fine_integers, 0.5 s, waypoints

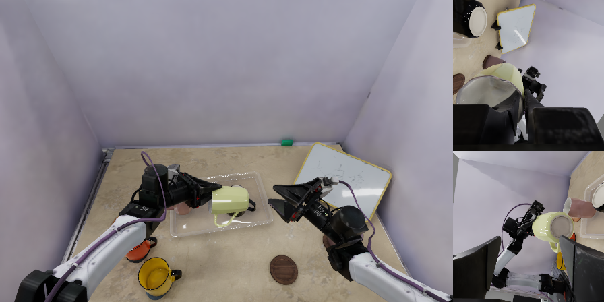R 319 -119 263, 74 66 12, 16 0 -99, 89. L 360 48 246, 52 -80 -30, 38 -9 92, 6. Camera -50 45 837, 69 -4 -73, -5 -100 1
31933,-11870,26312,-14003,5352,-7734,8861,36046,4822,24560,17100,7743,2112,641

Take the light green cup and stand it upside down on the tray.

31904,-11853,26335,-13939,5329,-7716,8900,34683,4483,28661,15852,7199,1505,0
